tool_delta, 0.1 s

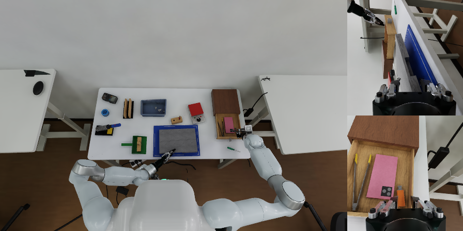R 502 1312 454, 8 86 51, 99 -14 8, 30. L 20 1332 311, 70 28 65, -21 96 -20, 41. Camera 1375, 1 91 40, 100 -2 0

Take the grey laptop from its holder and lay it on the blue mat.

R487491518499500498499 L498518475497499500501
